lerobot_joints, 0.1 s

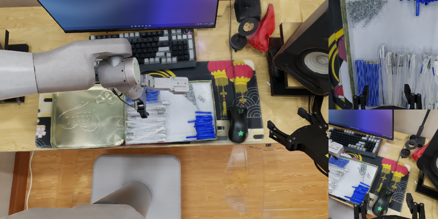R joints -53 32 77 -127 32 46 67, 250 -439 277, 74 28 -61, 36 -93 1, 70. L joints -93 0 116 -78 -80 56 -18, 362 -100 50, 0 -14 -99, -100 -4 0, 70. Camera 164 -166 768, 23 0 -97, -2 -100 -1
{"right_j1.pos": -53.0, "right_j2.pos": 31.6, "right_j3.pos": 77.3, "right_j4.pos": -127.2, "right_j5.pos": 31.6, "right_j6.pos": 46.0, "right_j7.pos": 67.4, "right_grip.pos": 100, "left_j1.pos": -92.9, "left_j2.pos": -0.2, "left_j3.pos": 116.2, "left_j4.pos": -77.7, "left_j5.pos": -80.5, "left_j6.pos": 55.8, "left_j7.pos": -18.0, "left_grip.pos": 100}

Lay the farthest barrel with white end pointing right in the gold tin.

{"right_j1.pos": -53.0, "right_j2.pos": 31.6, "right_j3.pos": 77.3, "right_j4.pos": -127.2, "right_j5.pos": 31.6, "right_j6.pos": 46.0, "right_j7.pos": 67.4, "right_grip.pos": 94, "left_j1.pos": -93.0, "left_j2.pos": -0.3, "left_j3.pos": 116.3, "left_j4.pos": -77.8, "left_j5.pos": -80.5, "left_j6.pos": 55.9, "left_j7.pos": -17.9, "left_grip.pos": 95}
